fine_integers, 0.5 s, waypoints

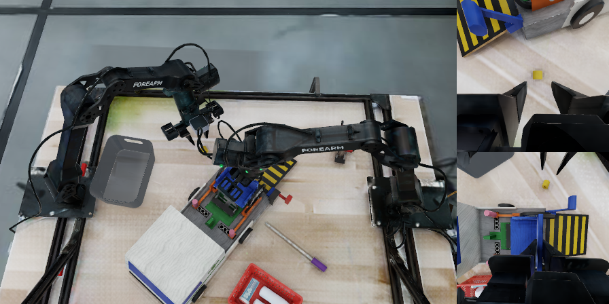R 39 -23 135, 15 21 -97, 79 -61 -1, 7. L 182 107 53, -33 -21 -92, -54 84 1, 39. Camera -309 -5 1013, 42 2 -91, 3 -100 -1
3870,-2315,13512,-26955,-13150,-3516,711,18205,10718,5329,7764,-26378,1509,3944

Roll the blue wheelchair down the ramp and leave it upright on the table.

2979,-2249,13480,-26999,-13105,-3412,390,18212,10709,5323,7776,-26377,1497,4038
